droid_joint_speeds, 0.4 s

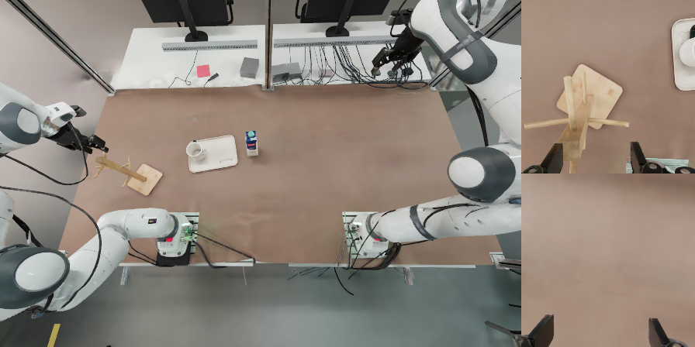R joints 14 1 -9 -87 3 93 -4, 580 -457 493, 5 5 -100, 17 -98 -4, 85. L joints 4 -39 24 -137 14 99 15, 296 733 382, -1 -1 -100, 9 -100 1, 62. Camera -41 32 1055, 32 2 -95, 0 -100 -2

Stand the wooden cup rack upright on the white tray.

[0.00, 0.00, 0.00, 0.00, 0.00, 0.00, 0.00, 0.00, 0.03, 0.00, 0.05, 0.02, 0.03, -0.01, 0.07, 0.27]
